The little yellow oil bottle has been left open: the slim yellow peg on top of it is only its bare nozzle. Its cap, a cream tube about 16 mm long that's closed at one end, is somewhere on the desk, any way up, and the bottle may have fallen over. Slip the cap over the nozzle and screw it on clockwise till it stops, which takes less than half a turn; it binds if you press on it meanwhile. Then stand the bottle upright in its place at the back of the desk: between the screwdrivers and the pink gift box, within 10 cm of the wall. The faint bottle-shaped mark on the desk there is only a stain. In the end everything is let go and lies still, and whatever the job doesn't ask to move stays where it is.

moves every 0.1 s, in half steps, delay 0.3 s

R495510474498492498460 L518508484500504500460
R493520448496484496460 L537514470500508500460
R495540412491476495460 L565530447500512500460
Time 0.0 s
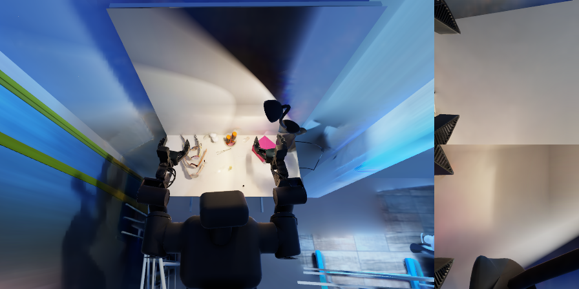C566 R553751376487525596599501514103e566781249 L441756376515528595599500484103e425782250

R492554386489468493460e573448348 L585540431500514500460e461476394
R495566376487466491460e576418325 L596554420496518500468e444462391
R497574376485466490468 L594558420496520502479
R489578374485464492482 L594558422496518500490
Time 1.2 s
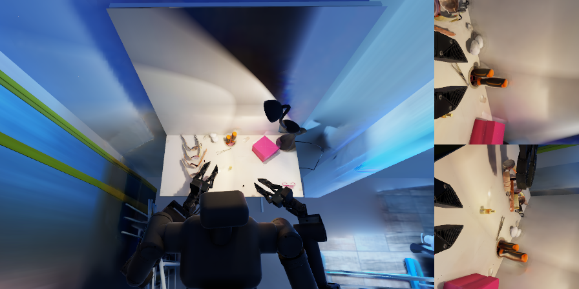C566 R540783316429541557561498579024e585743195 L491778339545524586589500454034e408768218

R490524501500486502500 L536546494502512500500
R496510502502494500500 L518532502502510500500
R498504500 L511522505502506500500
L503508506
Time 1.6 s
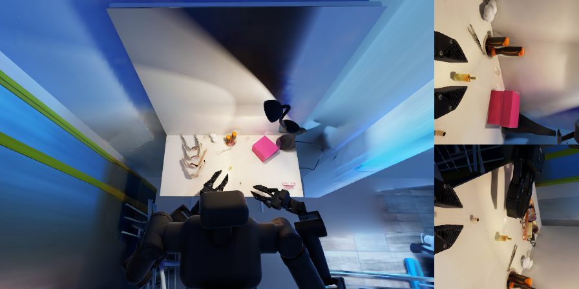C566 R537792312421542544548500588024e591744199 L503790334554523581583500445034e408769219

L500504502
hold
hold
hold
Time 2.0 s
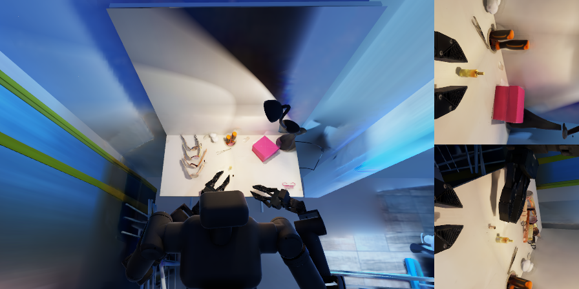C566 R537793312421542543548500588024e591745200 L504793335556522580582500443034e408770221

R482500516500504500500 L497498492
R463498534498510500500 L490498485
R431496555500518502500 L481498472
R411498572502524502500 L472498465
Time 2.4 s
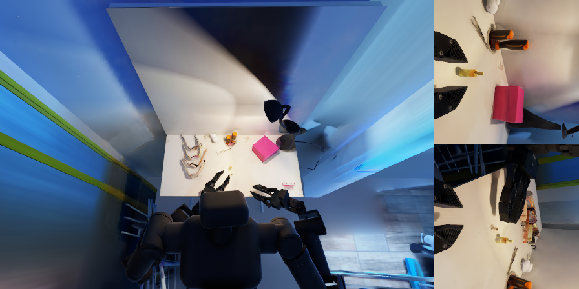C566 R536793313422543545549500587024e591747201 L504792334556522580582500442034e407769220

R399502575502518504500 L477502468
R399506577502514504500 L483504476
R427502556502506504500 L488502485
R451496533 L491500491
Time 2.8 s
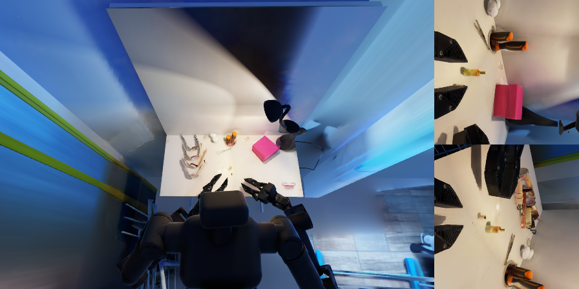C566 R521795326430544556563500578024e588755207 L500791329556522580582500442034e403765218

R482504520 L494500497
R489502511
R495504507
R497504506
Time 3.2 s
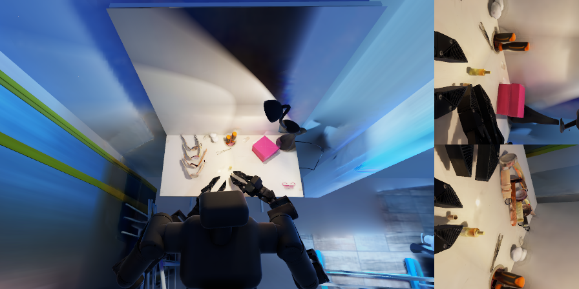C566 R510796335431542558564500576024e584765216 L498792326556522580582500442034e401762216

R500504504
hold
hold
hold
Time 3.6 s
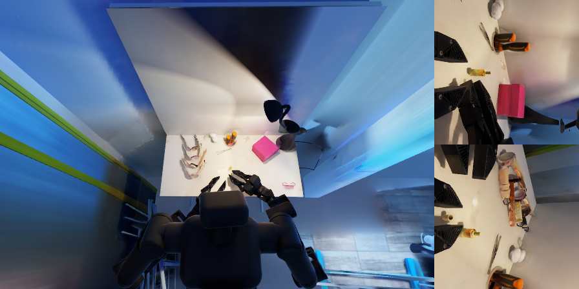C566 R510797335431542558564500576024e584766217 L498792327556522580582500442034e401762216

R502504502
R504504500
R504502500500500500477
R502502500500500498477
R502502500500500498486
R500502498500500500493
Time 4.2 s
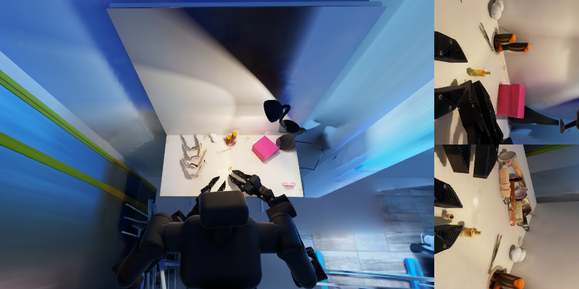C566 R510797336431542559565500576015e584766217 L498792327556522580582500442034e401762216

R500502498500500500493
R502502498500500500493
R506496495
R509492493
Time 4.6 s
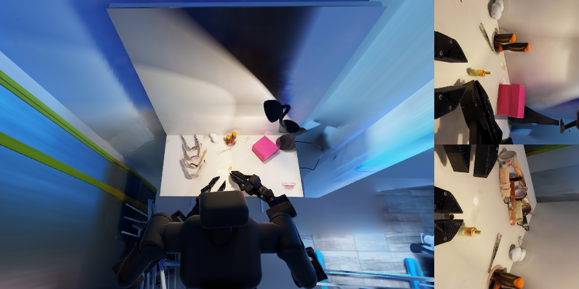C566 R510797336431542559565500576008e584766217 L498792327556522580582500442034e401762216

R519484492493500493493
R525482491486500485493
R528476497479500476493
R528476501473502471493
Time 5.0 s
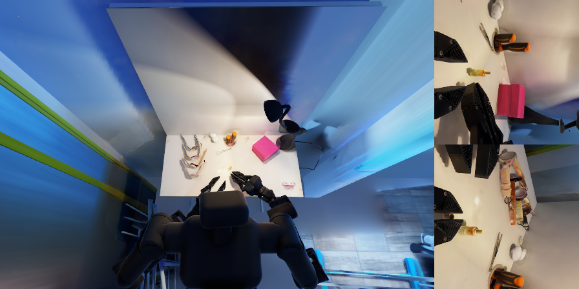C566 R512797334432546557565501576008e586766219 L498792327556522580582500442034e401762216

R527472507475500468493 L512506519
R527476509481496472493 L524512536
R512472515490498479493e566470636 L519506528
R521478512485502475493e605406682 L533508549
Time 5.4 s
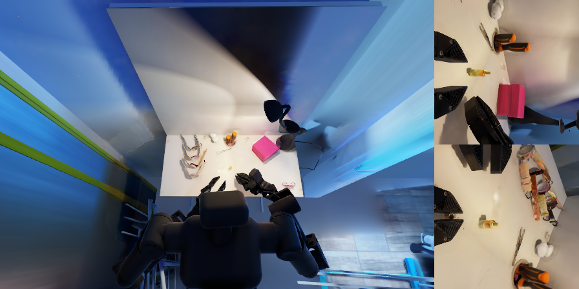C566 R520797331445570545567505574008e590768234 L499792328556523580582500442034e402764217

R525484509486506479493e596406651 L528512537
R545474507475508468493e606360690 L538506558
R565474503463510456493e603322714 L542510558
R587480501452516445494e580304725 L540500558
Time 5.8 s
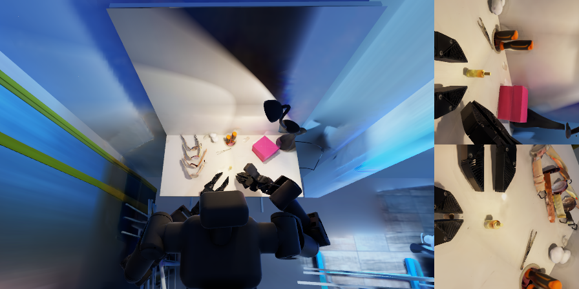C566 R518798332450577539564503577008e597766256 L503795335556522580582501443034e408770222

R609486505443522434494e548298726 L524498534
R624494509438526424494e517298719 L518500514
R628500517439528420493e490312696 L514502503
R634506532447528417493e471328670 L508500503
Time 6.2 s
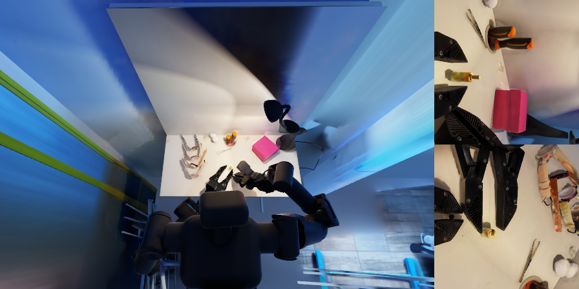C566 R515798330456585529560504580008e604754276 L509797345555522580582501443033e415776229

R621506540460524428493e465358628 L506500501
R591506541476516444494e467394588 L504500500
R546504531495508472517e480446540 L504500500
R511502511501502492516 L504500500
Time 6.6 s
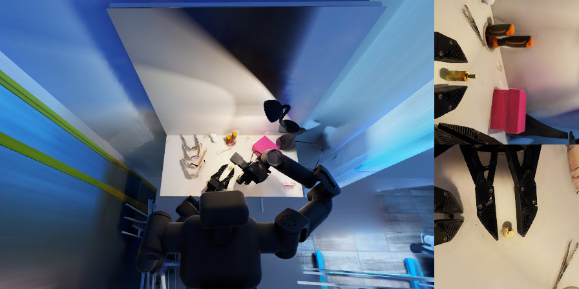C566 R526799328488599502568507573008e603736299 L510797346556522580582501443033e417777230

R502500502500500498513
R498500502500500500505
hold
hold
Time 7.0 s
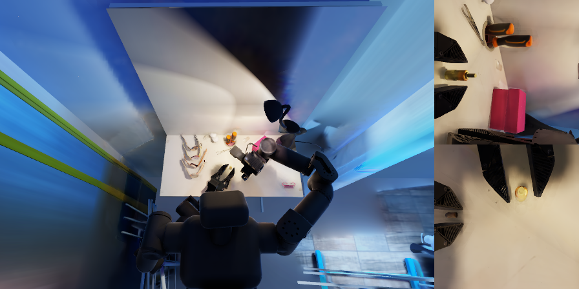C566 R532800332500600500571500570022e600726307 L511797346556522580582500443033e417777230

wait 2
R509500491
R518500482
R516500484
R507500491e512470499
R502500496e506472503
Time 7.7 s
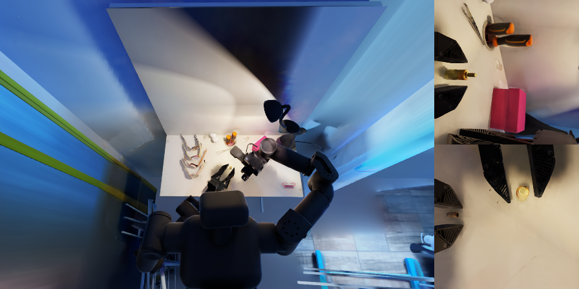C566 R533800330500600500571500570023e600725306 L511797346556522580582500442033e417777230

R506496503
hold
hold
hold
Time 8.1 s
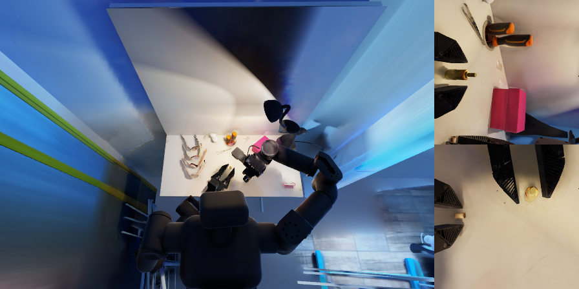C566 R534800329500600500571500570023e602722305 L511797346556522580582500442033e417777230

R504502498
R503504494
R502504496500500500478 L500500500500500500466
R500504496500500500478e502492502 L500500500500500500466
R500502498500500500486e500490502 L500500500500500500477
R502500500500500500494 L500500500500500500486
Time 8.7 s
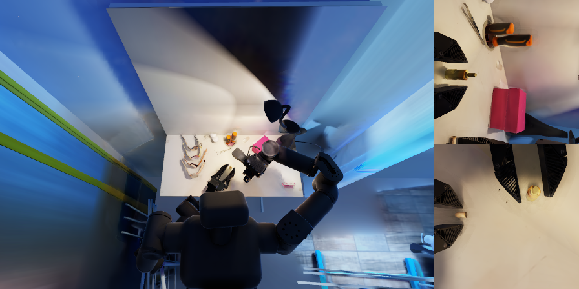C566 R534800329500600500571500570015e603722305 L511797346556522580582500442022e417777230

R502500500500500500494 L500500500500500500486
R500500500500500500494 L500500500500500500486
L500494500
L500488500
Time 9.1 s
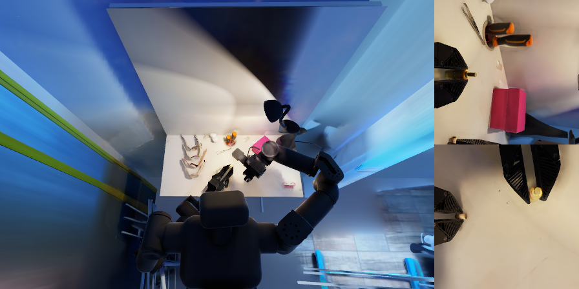C566 R534800329500600500571500570008e603721305 L511797346556522580582500442014e417777230

R498478498 L498476500509504511490
R494454499 L498466502521508524490
R472426503500502500494e488432523 L498462502536514538490
R450412501498504500494e473414533 L498464500547518549490
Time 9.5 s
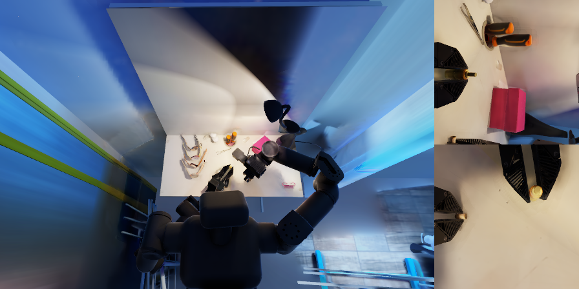C566 R534799328500600499571501570008e602718306 L511795346556523580581505442014e415777232

R435428511498504500494 L494468501550518555490
R429454515496506502494 L494466501550516555490
R440478518496508502494 L492466501552514553490
R454490523496508500494e457458527 L488468499552514553490
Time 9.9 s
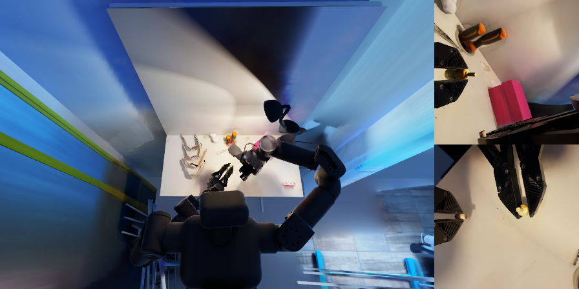C566 R525784328499600496573504568008e598709311 L510788346557517580565549442014e406775240

R472498519496506500494e466456518 L484478500550514555490
R488496523 L484482500550512555490
R495500513 L486492497543508548490
L489500493536506540490
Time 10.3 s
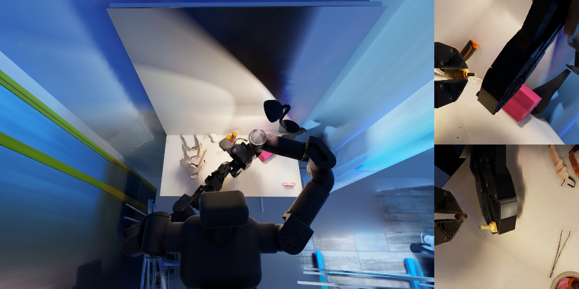C566 R514781331496600492576508564008e590703316 L507782347559510580532588465014e397771249

L495504494525506528490
Re496478500 L500504496516504518490
Re496478500 L502502498509502511490
R504498504
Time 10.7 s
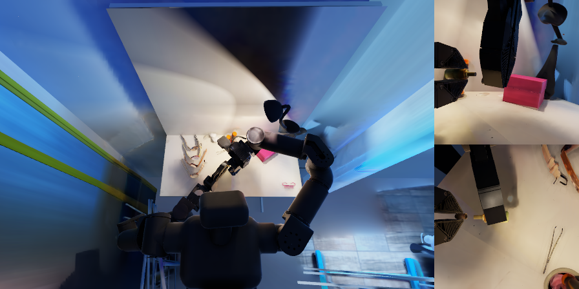C566 R514781332497600493577507564008e588700317 L505780346561506579503599490014e392768254

hold
hold
hold
hold
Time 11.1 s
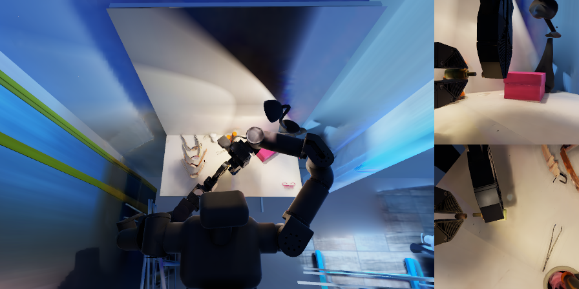C566 R514781332497600493577506564008e588698317 L505781345561506579498600494014e391767255

hold
hold
hold
hold
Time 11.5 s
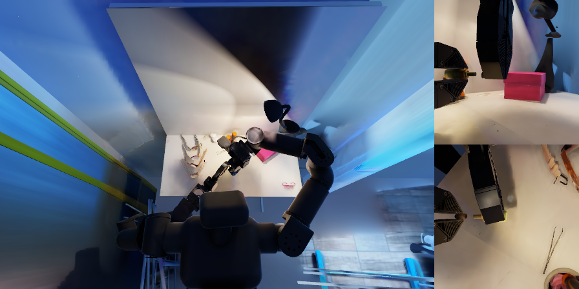C566 R514781332497600493577507564008e588698317 L505781345561506579498600494014e391767255

R495498507
R491498511
R491498511
R493498507
R494500505e490484503
R494500505e488480503
